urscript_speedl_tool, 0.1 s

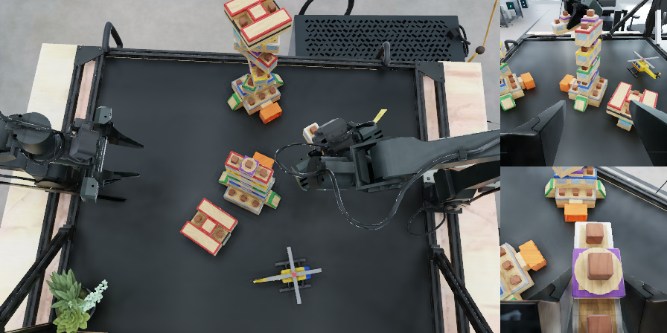R 151 793 278, -29 76 58, 87 -3 49, 31. L -235 757 235, 94 33 -6, -6 -1 -100, 56. Camera 959, 0 96 28, 100 0 0

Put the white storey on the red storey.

speedl(in_tool([0.096, -0.073, -0.190, 0.52, 0.02, -0.63]), a=5) # right
rq_move(255) # right
speedl(in_tool([0.000, 0.000, 0.000, 0.00, 0.00, 0.00]), a=5) # left
rq_move(72) # left
